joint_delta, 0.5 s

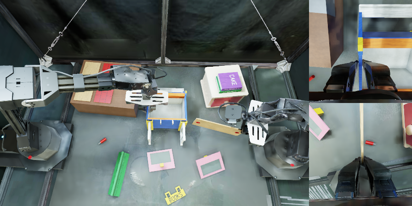R joints -23 -35 58 2 61 -11, 61 -308 101, 1 10 -100, 98 -21 -1, 3. L joints 20 21 0 0 68 -72, 138 53 88, -1 0 -100, 0 -100 0, 5. Camera -154 8 792, 42 3 -91, 3 -100 -1

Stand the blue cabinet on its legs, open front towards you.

R627586438489530510497 L500500500500500500495
